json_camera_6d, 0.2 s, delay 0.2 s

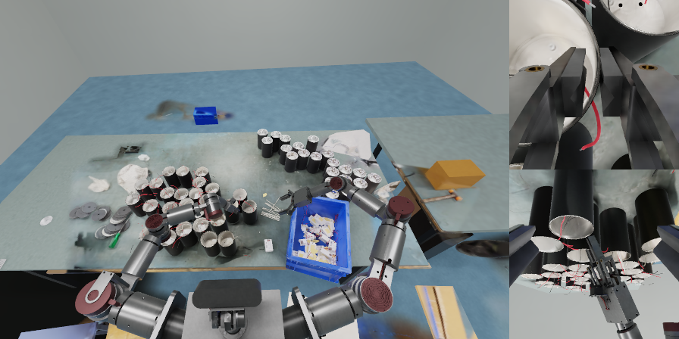R 139 206 1149, -67 41 62, -17 73 -67, 81. L -113 251 1280, 27 35 90, 79 45 -41, 9. Camera 1282, -2 -66 -75
{"right": {"position": [0.139, 0.206, 1.149], "rotation": [0.723, 0.550, 0.419, -0.167, 0.727, -0.666], "gripper": 0.081}, "left": {"position": [-0.113, 0.251, 1.280], "rotation": [0.543, -0.826, 0.154, 0.795, 0.445, -0.413], "gripper": 0.009}}

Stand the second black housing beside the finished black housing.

{"right": {"position": [0.138, 0.208, 1.148], "rotation": [0.723, 0.548, 0.421, -0.163, 0.727, -0.667], "gripper": 0.083}, "left": {"position": [-0.091, 0.284, 1.250], "rotation": [0.541, -0.828, 0.150, 0.795, 0.446, -0.411], "gripper": 0.000}}
